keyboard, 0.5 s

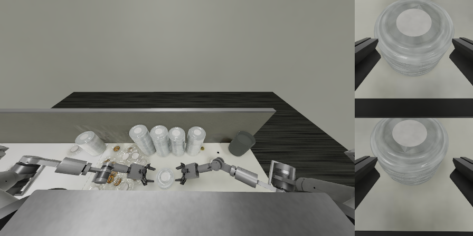R -9 888 241, -71 70 5, 6 -1 100, 74. L -188 889 235, 72 70 3, 3 1 -100, 74. Base. Camera 1042, 0 71 71, 100 0 0

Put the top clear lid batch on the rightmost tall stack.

R> a16 f7 s5 k1 q2 l1 L> d1 f7 s1 e3 j1
